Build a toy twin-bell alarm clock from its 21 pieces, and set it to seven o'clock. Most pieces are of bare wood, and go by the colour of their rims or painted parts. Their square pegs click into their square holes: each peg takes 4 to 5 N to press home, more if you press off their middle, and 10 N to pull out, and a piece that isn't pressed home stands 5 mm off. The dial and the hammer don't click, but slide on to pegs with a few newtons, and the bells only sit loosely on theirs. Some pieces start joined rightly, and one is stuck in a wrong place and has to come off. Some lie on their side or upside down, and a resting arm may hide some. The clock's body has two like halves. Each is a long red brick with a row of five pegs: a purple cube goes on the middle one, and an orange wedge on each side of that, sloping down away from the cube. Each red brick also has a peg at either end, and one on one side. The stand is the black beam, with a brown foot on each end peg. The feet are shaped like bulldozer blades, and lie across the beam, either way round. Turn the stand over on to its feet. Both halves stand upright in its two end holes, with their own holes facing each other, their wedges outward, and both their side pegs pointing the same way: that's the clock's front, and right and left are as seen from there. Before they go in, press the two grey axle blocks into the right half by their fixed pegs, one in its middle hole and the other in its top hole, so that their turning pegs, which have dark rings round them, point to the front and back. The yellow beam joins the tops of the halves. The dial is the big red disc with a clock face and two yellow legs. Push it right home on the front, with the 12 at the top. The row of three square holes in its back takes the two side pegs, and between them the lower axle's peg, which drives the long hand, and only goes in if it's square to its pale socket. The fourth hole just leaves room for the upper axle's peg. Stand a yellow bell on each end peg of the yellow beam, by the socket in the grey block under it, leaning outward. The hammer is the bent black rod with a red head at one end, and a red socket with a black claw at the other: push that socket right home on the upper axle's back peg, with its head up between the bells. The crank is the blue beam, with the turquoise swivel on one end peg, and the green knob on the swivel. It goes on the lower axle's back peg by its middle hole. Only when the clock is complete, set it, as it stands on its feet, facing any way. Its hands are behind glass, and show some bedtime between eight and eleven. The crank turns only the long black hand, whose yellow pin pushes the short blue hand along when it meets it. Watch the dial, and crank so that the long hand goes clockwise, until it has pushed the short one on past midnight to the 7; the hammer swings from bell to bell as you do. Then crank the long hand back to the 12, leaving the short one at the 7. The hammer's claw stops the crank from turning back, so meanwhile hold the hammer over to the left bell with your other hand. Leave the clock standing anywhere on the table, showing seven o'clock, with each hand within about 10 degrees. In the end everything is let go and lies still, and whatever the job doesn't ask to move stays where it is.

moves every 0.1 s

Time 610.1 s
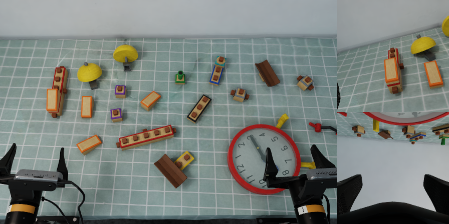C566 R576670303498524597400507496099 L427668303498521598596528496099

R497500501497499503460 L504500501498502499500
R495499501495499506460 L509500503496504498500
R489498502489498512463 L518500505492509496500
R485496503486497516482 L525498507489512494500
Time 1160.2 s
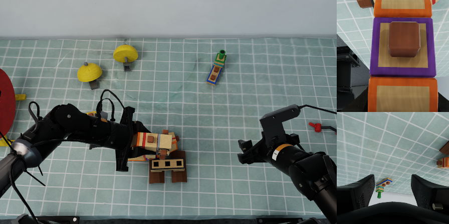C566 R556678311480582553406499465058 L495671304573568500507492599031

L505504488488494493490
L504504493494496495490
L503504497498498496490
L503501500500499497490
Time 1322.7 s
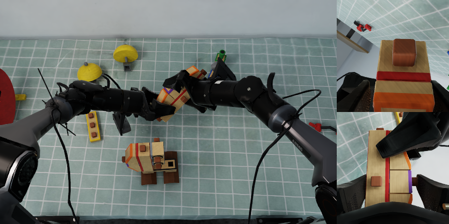C566 R508671342432563537439423519074 L505679334588547511463552577046

L508498506503500499500
L508498506503500500500
L508499506503500500500
L506498506503500500500
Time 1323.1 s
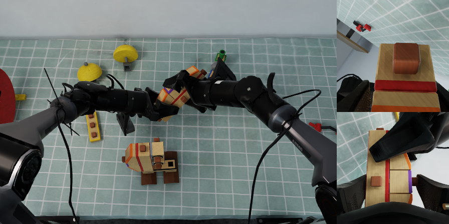C566 R508671342432563537439423519074 L507680334588546511463551577046

L506498506503500500500
L506497506503500500500
L504497505503500500500
L503496505503500499500
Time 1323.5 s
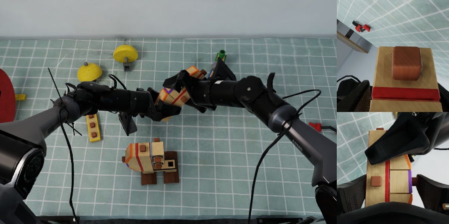C566 R508671342432563537439423519074 L509680334588547511463552577046

L502495505504500499500
L501496505503500500500
L501496504503500500500
L501496504
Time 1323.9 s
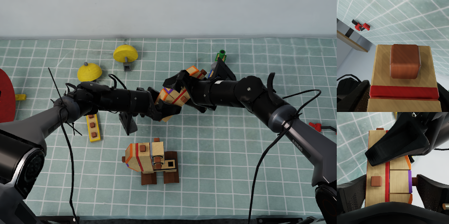C566 R508671342432563537439423519074 L509680335588546512463551577046

L501496504
L501496503
L501496503
L501496503
L501496503
L501496503
L501496503
L501496503
L501497502
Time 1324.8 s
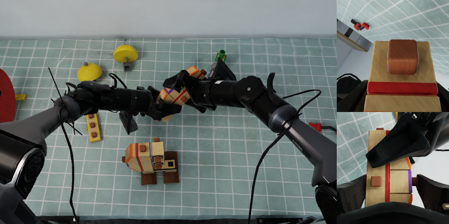C566 R508671342432563537439423519074 L509680335588546513462550578046

L500498501
hold
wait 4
L500499500500500500460
L500499500500500500460
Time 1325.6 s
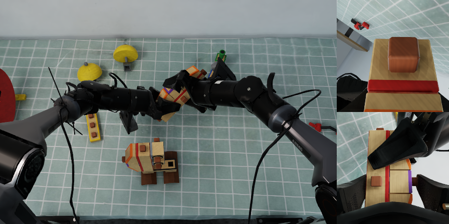C566 R508671342432563537439423519074 L509679336588546513463550578032

L500499500500500500469
L500499500501500500469
L500499500501500500469
L500499500
L500499500
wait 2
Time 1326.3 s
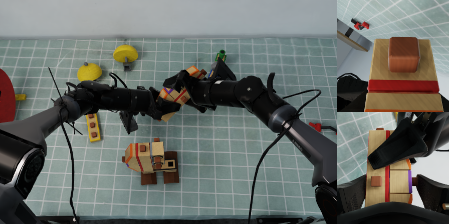C566 R508671342432563537439423519074 L509679336588546513463550578031

R500500500500500500520
R500500500500500501520
R504496497500500501516
R509493495
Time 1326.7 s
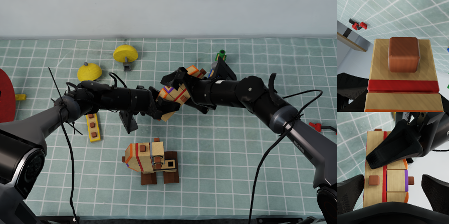C566 R508669342431562538440422518092 L509680336587547514462549578031

R518490490495502502500 L500499498
R526489485490504503500 L500499499
R524497483481508508500 L500499499
R519505484475512511500 L500499498
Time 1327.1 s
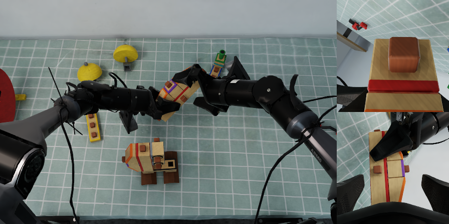C566 R515664339430561537446421529093 L509680336587547514462549579031

R513512487471514514500 L501499498
R508514489469516516500 L500499499
R505513491469516517500 L500499499
R503513493468516517500 L500499499
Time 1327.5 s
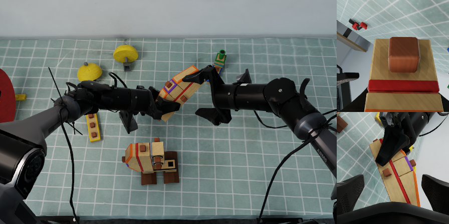C566 R518666337426559533468426560093 L509680336587547514462549579031

R502515495468516517500 L500499498
R501516496467516517500 L501499498
R499516497470514516500 L501499498
R497514498473513514500 L500499498
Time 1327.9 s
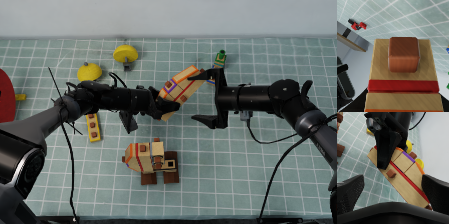C566 R519669336421554529491444582093 L509680336587547514461548578031

R493516500478510511500 L501498498
R490520503481509509500 L501498497
R490522503486506505500 L502497496499502498490
R490522502490504502500 L504495494500504498490
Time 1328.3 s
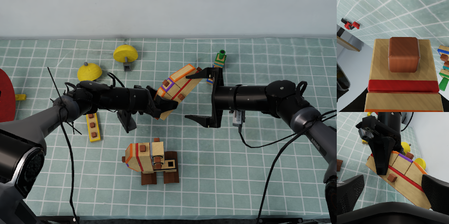C566 R516670338418550529503454589093 L507681338586548517458549576031

R494520500492503500500 L505495491503506499490
R497518499493502500500 L505495490505508501490
R499517498494501499500 L503497488510511504490
R499516498494501499500 L501499488514514507490
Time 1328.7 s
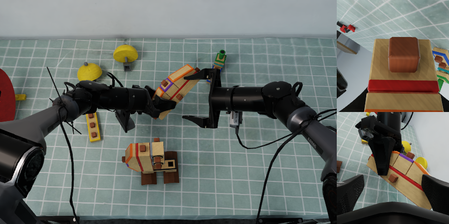C566 R515672338419550528504456590093 L505683339584551518456545578031

R500514499495501500500 L498500488520517512490
R500513501495501500500 L496501488524520515490
R500511501496501500500 L495502488526522517490
R501509503496502500500 L495502487526523518490
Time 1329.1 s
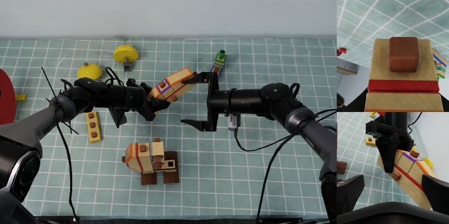C566 R514673335418551525502458591093 L501685341576560522458520589031

R502508504497502499500 L494502487526524518490
R503507507497503499500 L494503487525525519490
R505506510498504500500 L494504488525526520490
R506505512498505500500 L494505488524527521490
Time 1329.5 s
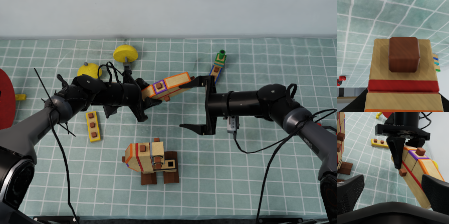C566 R512675333417552521498460591093 L495684344567568530470488595031

R507504514499506500500 L495505488522526519490
R507503516499507500500 L496506487519524518490
R508502518500508500500 L498507485515522516490
R509501519500508500500 L499509484512521515490
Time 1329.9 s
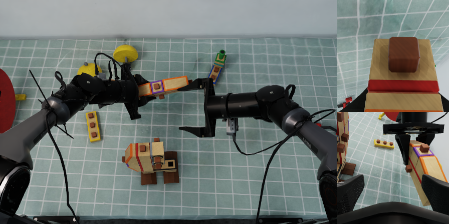C566 R512676331417552519497461592093 L492682347561570537483467593031

R509500520500508500500 L501510483509520513490
R509499520501508500500 L503511482506519512490
R509499520501508500500 L505512480504517510490
R509499520501508500500 L506513479502516508490
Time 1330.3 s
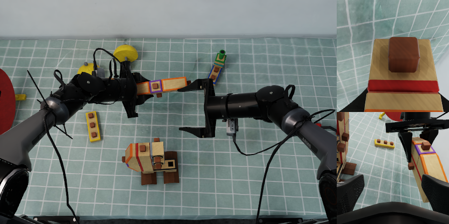C566 R512676331417552519497461592093 L490681348558571539488460591031

R509498520501508500500 L507513478501516507490
R509498520501508500500 L507514477500516507490
R509498521501508500500 L507514477500515507490
R509498521501508500500 L507514477500515507490
R509498520501508500500 L507514477500515507490
R509498520501508500500 L507514477500515507490
R509498521501508500500 L507514477500515507490
R509498521501508500500 L507514477499515507490
R509498520501508500500 L507514477499515507490
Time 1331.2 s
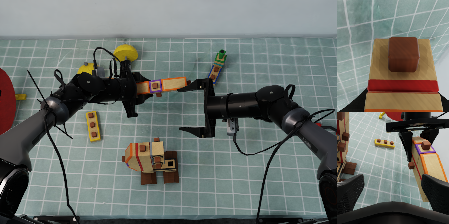C566 R512676331417552519496461592093 L490681349558571540489459590031

R509498521501508500500 L507514477499515506490
R509498521501508500500 L507514477499515506490
R509498521501508500500 L507514477499515506490
R509498521501508500500 L507514477499515506490
R509498521501508500500 L507514477499515506490
R509498521501508500500 L507514477499515506490
R509498521501508500500 L507514477499515506490
R509498521501508500500 L507514477499515506490
R507498516501506500465 L506510483499511505490
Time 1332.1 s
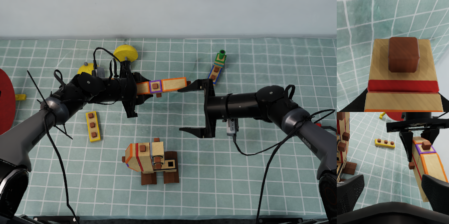C566 R512676331417553519496461592086 L490681348558571539490459590031

R505499510501504500465 L504507489500507503490
R504499504500502500479 L501503496499502501490
R502499496499499501500 L498499505500497499490
R507496495 L498499505500497499490
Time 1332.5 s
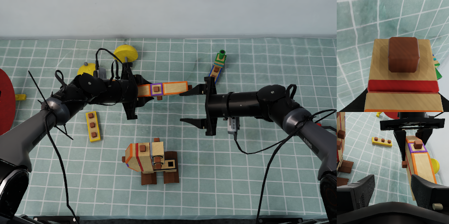C566 R513675333418553522498460591058 L491682347559572537493459591031

R512494495 L498499505
R515493493 L498499504
R517493491497499500500 L499500503
R513493500496499499500 L499500503
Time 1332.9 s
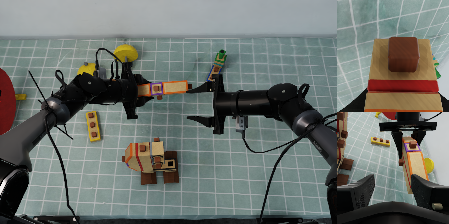C566 R518672333418552523498458591058 L491681347559572537492459591031

R509492509496497499500 L499500503
R505490520497496498500 L499500503
R503492525497496498500 L499500503
R502498517497497498500 L499500503
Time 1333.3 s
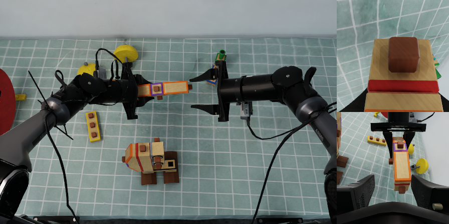C566 R519667339418554521494457590058 L491681347559572537492459591031

R500501515496497498500 L499500502
R498502513496497498500 L499500502
R498502513496498498500 L499500502
R495506508496498499500 L499500503
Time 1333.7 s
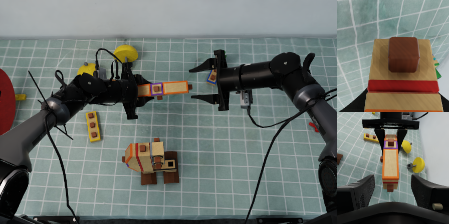C566 R519665345419556520492457590058 L491681347559572537492459591031

R493509503496499500500 L499500502
R492511500496499500500 L499500502
R492510499496499500500 L499500502
R492510501497500500500 L499500502
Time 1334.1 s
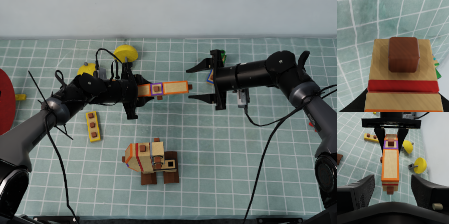C566 R517667345419556518491458590058 L491681347559572537492459591031

R492510502 L499500502
R493510503 L499500502
R495508503 L499500502
R497507502 L499500502
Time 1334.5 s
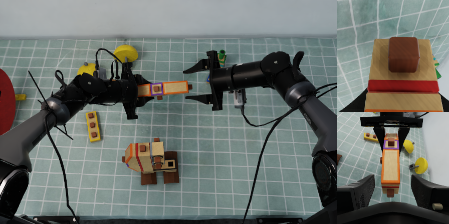C566 R516668346420557518491458590058 L491681347559572537492459591031

R498505501 L499500502
R498505501 L499500502
R499505501 L499500502
R499505501
R499505501
R499505501
R498505501
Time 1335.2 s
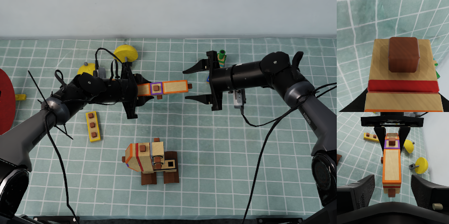C566 R516669346420557518491459591058 L491681348559572538492459591031

R499504501
R499502501
hold
hold
R497503501
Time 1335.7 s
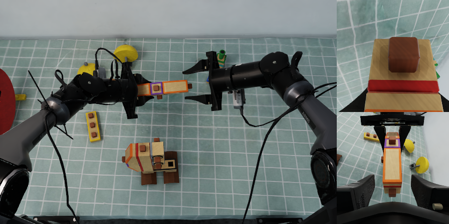C566 R515670346420557518491459591058 L491681348559572538492459591031

R494504501
R493505502499500501500
R493505502
R493505503501500502500
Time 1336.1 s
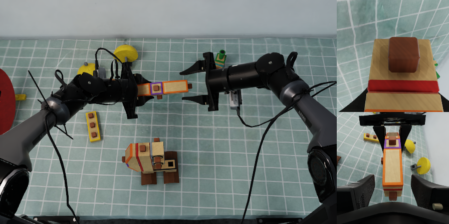C566 R513671346419556517491460591058 L491681348559572538492459591031

R492505503
R492506502
R494506501
R495507501
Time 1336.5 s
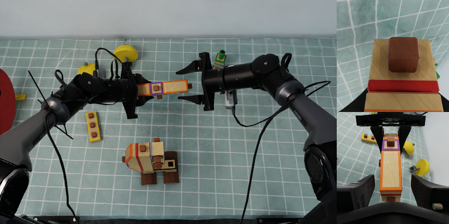C566 R511672347418555518492459591058 L491681348559572538492459591031

R495507501
R493507501
R492507501
R492506501
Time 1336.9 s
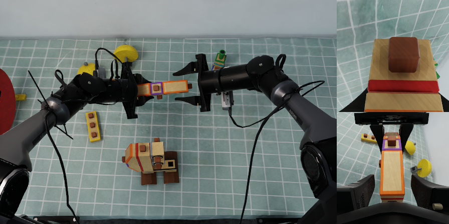C566 R509674347419555517492459591058 L491681348559572538492459591031

R493506502
R494505502
R494504502
R493504502
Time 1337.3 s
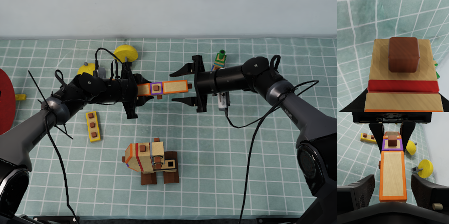C566 R507676348419555517492460591058 L491681348559572538492459591031

R492505503
R492505503
R494504502
R494504502
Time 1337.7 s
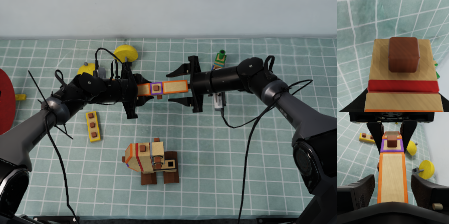C566 R504677348419555517492460591058 L491681348559572538492459591031

R494504502
R496503502
R498502501
hold
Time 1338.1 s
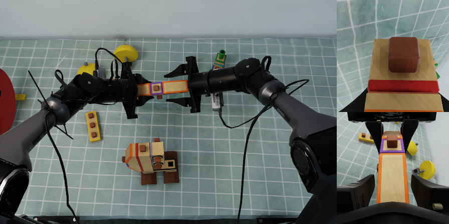C566 R503678348419555517492459591058 L491681348559572538492459591031

hold
hold
R500500501500499500460
R500500501500499500460
R499500500500500500460
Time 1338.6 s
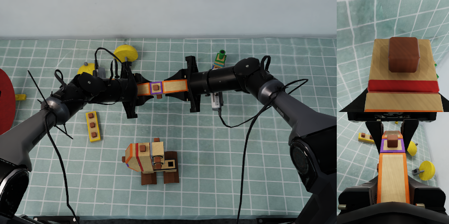C566 R503678349419555517492459591031 L491681348558572538491459591031

R499500499500500500469
R500500499500499500469
R501500500500500500469
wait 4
L501500499499500500525
L501500499499500500525
